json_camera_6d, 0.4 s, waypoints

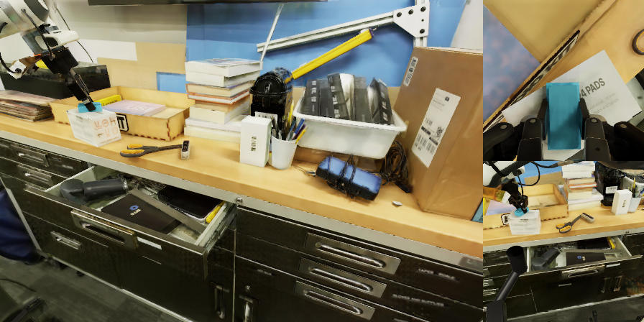R -481 -177 758, 26 78 57, 45 42 -79, 32. Camera 329, 3 -88 -47
{"arm": {"position": [-0.481, -0.177, 0.758], "rotation": [0.851, -0.466, 0.243, 0.455, 0.420, -0.785], "gripper": 0.032}}

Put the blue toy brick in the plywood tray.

{"arm": {"position": [-0.448, -0.206, 0.772], "rotation": [0.784, -0.521, 0.336, 0.574, 0.405, -0.712], "gripper": 0.001}}
